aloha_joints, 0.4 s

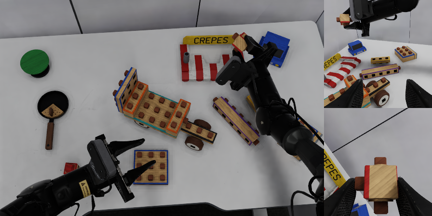R joints 9 95 -50 10 -27 -68, 482 -239 238, 97 10 -24, 25 -49 83, 42. L joints -39 74 -28 45 -36 -25, 228 12 240, 43 -88 -22, -90 -42 -9, 45. Camera 24 -13 940, 40 -2 -92, -6 -100 0
[-0.675, 1.293, -0.496, 0.782, -0.631, -0.441, 0.45, 0.165, 1.663, -0.880, 0.176, -0.474, -1.188, 0.42]

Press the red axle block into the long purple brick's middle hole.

[-0.678, 1.301, -0.490, 0.773, -0.639, -0.436, 0.46, 0.226, 1.573, -0.802, -0.105, -0.544, -1.224, 0.00]
